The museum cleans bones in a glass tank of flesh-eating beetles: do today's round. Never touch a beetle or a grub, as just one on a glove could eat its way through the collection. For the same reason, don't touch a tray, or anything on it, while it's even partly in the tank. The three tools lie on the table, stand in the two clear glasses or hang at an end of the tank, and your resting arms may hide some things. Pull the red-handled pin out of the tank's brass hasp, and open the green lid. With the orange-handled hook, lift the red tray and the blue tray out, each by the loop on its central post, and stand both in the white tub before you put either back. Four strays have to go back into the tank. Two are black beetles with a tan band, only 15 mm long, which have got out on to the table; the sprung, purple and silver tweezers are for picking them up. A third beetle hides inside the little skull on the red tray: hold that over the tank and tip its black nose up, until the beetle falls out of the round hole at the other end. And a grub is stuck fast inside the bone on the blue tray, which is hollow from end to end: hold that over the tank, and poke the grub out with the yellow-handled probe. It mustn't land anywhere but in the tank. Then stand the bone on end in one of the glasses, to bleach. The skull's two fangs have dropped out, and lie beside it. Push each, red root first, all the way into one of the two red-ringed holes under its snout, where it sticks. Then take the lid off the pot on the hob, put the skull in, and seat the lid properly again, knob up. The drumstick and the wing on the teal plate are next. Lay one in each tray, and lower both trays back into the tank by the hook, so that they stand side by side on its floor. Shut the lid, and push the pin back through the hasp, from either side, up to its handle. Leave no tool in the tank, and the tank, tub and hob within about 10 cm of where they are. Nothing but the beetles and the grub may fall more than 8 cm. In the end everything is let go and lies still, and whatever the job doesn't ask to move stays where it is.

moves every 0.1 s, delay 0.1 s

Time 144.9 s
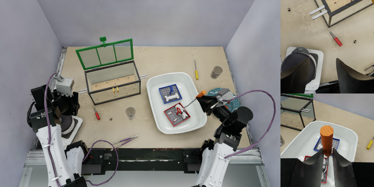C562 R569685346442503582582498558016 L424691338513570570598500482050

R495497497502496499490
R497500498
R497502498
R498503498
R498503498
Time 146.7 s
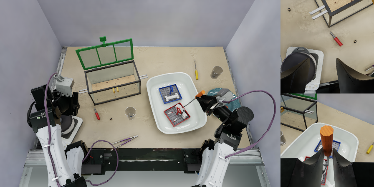C562 R567682345439501579579494561016 L425691338514570570598501480050

R502457501493507507490 L539524482493516507500
R504467506488510511490 L541532483490517508500
R506484512484513515490 L541534487490517510500
R509503519478519520490 L541536487489516511500
R511509524475524523490 L543536487490516512500
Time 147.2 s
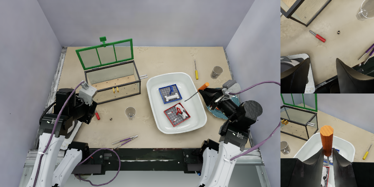C562 R566666345442500581581498558016 L444698331529576559586506450050

R514507528473529525490 L549538485490518513495
R518506531472533526490 L554540483490520514495
R522507533471536527490 L564537482491523513495
R523507533471537527490 L572532483491525510500
R523507532472537527490 L573533483492528510500
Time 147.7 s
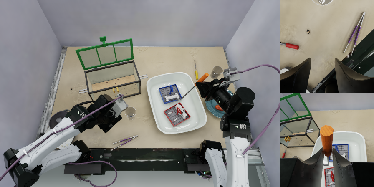C562 R565666355461514591588535533016 L467713322531590531559506420045

R522505530473537526490 L573531484493530510500
R521507529473537526490 L568523487495527506500
R519508528474536526490 L561521486495526505500
R517517531474536525490 L544515489496519502500
R515526533473535525490 L532509491497515501500
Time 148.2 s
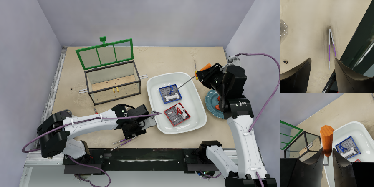C562 R568667368487538591577562485016 L490728315521597509528503404044

R512540539473534525490 L519502495498510500500
R511546544474534525490 L512498497499506499500
R511554549474535524490 L499502498499503502500
R511557552475535524490 L488508498499501505500
R507558552475534524490 L488508498499501505500
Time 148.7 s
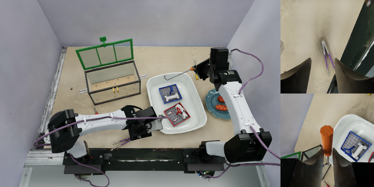C562 R570684386502568573545565439016 L496730314521598505520501402044

R504558551475533525490 L489508497499502505500
R504558549475533525490 L490507497499502505500
R504558548475533525490 L491506497499502504500
R505558543474532524490 L491506497499501504500
R505557539473531524490 L491506497499501504500
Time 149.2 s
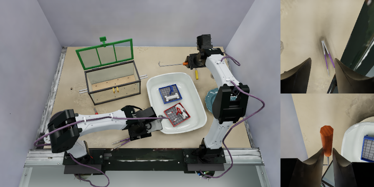C562 R568708410502588548503548412016 L495730314521598505520501402044

R504550528475527521490 L491506497499501504500
R504544517477524518490 L491506497499501504500
R503535503480519514490 L491506497499501504500
R503528497484515511490 L491506497499501504500
R504524496488511508490 L491505497499501504500
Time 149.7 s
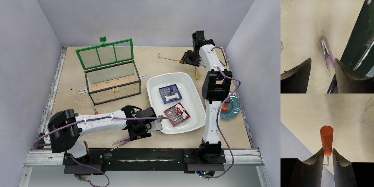C562 R568727426494596529472526408016 L495730314520598505520501402044

R506523498492509506490 L493504498499501503500
R507531494491507504490 L495502499
R508538488490506503490 L496502499
R508539488492505503490 L496501499
R508539488493505502490 L496501499
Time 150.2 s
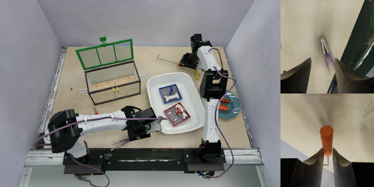C562 R567736427491597522466518408016 L494731313519598504519501402044

R508535490495504502490 L496501499
R508529494496504502490 L496501499
R503515502500501502490 L496501499
R498503508503499502490 L496501499
R498503505 L497501499
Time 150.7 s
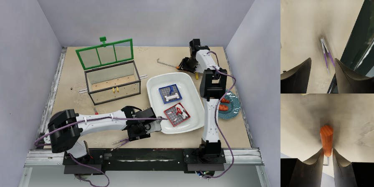C562 R567743426490597522465517408016 L494731313519598504519501402044

R500503502 L498501500
R502504499
R502503497
R502503496
R502503496
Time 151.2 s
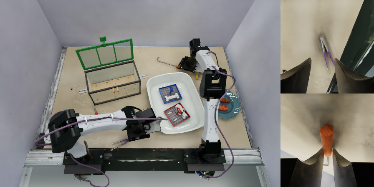C562 R567743428489596524465519408016 L493732313517598504519500402044

R502503496
R502503495
R502504495
R503504495
R502504495
R502504495
R502504494
R502504494497500500516
R502504494497500500516
R502504494497500500515
R503504494
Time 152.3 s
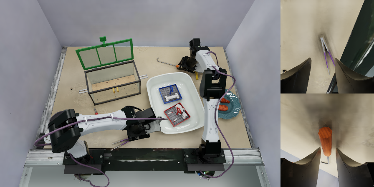C562 R567743429489596525465520408029 L493732313517598504519500402044

R502504494
R502504494
R502504494
R502504494
R502504494
R502504495
R502504495
R502503495
R502502496
R502502496
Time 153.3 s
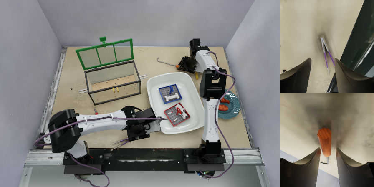C562 R567743428489596524465519408030 L493732313517598504519500402044

R502502496
R502502496
R502502496
R502503496
R502502496
R501502497
R501502497
R501502498
R501502498
R500502498
R500502498
R501502498
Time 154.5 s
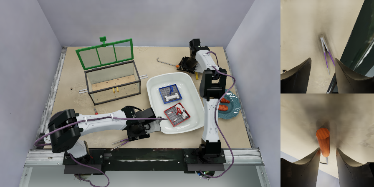C562 R567743428489597523465518408030 L493732313517598504519500402044

R501502498
R501502498
R500502498
R501502498 L501508497
R501502498 L501516493500499499500
R501502498 L501525493
R501502498 L502529494
R501502498 L507525497
R501502498 L510521499501499497500
R500502498 L508512501501500497500
